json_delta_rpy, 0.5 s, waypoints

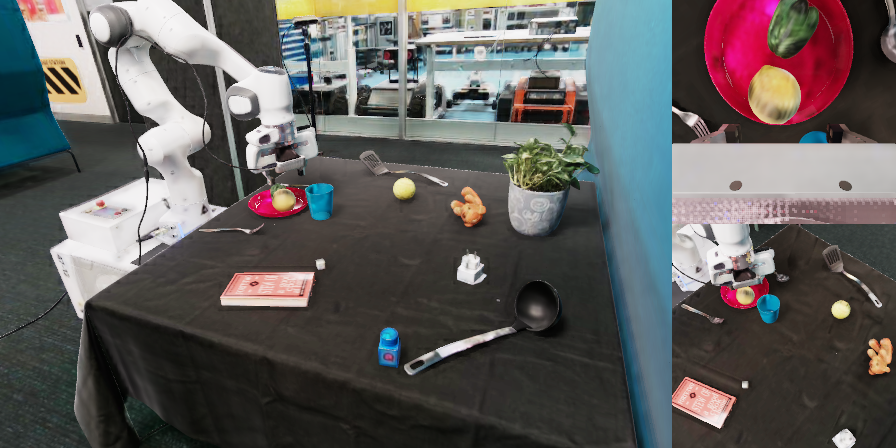R 375 15 115, 1 1 -100, 51 86 1, 80. Camera 1011 -907 527, -42 78 -46, 90 44 -7

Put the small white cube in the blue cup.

{"arm": {"position": {"x": 137.3, "y": -148.0, "z": 1.6}, "rotation": {"roll": -0.5, "pitch": 0.5, "yaw": -10.9}, "grip": 0.57}}
